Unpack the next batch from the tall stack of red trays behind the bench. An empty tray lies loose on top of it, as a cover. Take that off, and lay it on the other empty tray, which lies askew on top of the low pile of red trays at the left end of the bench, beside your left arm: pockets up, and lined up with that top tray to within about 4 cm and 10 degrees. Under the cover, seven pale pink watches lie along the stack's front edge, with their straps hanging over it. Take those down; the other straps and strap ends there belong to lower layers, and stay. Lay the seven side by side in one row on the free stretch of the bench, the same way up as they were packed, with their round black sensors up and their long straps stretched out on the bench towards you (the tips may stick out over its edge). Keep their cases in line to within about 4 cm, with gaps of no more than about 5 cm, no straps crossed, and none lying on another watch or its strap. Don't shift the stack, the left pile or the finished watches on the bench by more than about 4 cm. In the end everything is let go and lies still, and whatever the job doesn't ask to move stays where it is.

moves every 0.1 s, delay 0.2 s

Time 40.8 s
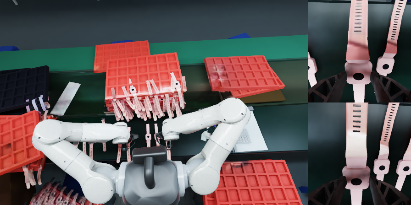C559 R515768350499598522400500493033e577655332 L454770346498598521400500494033e393660313

R501531514503501500490 L499526514504500500490
R501522512506501500490 L499518512506500500490
R501512504504500500514 L500511503503500500514
R501506500501500500514 L500505501501500500514
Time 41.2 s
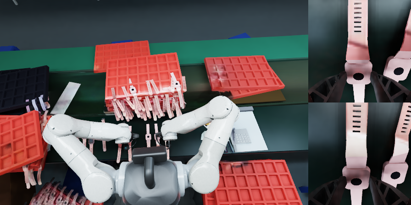C559 R515781356499597524400500495033e572664339 L453782353498597525400500494033e396666321

R499502499500500500509 L500502500500500500509
R499501500
hold
hold
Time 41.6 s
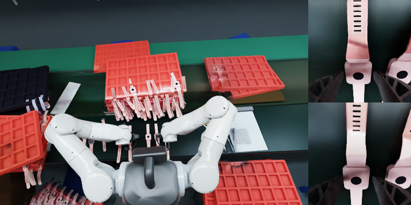C559 R515785357499596527400500495046e571666340 L453785353498596527400500494046e397668322

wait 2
R500487500 L501489500
R500475500 L501478500
R501455503500499501500 L502459502
R504441503 L503446502500499500500
R506433507501498501500 L507439505500498500500
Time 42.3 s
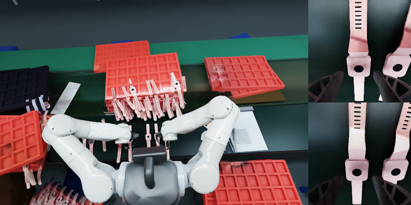C559 R516778356499597526400501495046e573662337 L453778353498596527400499494046e396664319

R508432507500496501500 L508438506500498500500
R510431509501497501500 L509437508500498499500
R510431509501497501500e527491460 L508437508500497499500
R510431511501497501500e522496466 L508436511501497500500
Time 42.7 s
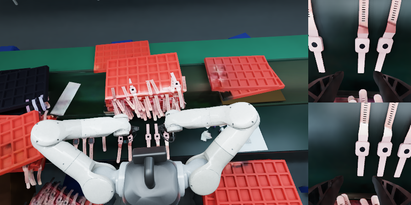C559 R519752357498597523400500491046e585650322 L455754354497597524400499490046e393653309

R510431513501497501500 L508437512500497500500
R511434522503497500505 L509440522502496499505e510484493
R512437530504497500505 L509443531503495499505
R513448542504496500500 L509455543504494498500
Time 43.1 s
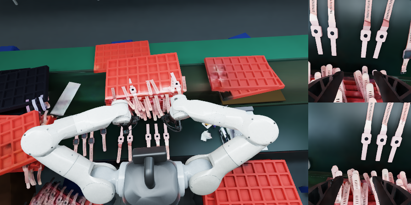C559 R524725361497598522401501485047e593647309 L459728358496597522401500485047e396645303

R514457552505495499500 L509465554506493498500
R514475560506495498500 L507481559506493498500
R512487565507495498500 L506491562507494497500
R509502563506496498500 L504502560507494497500
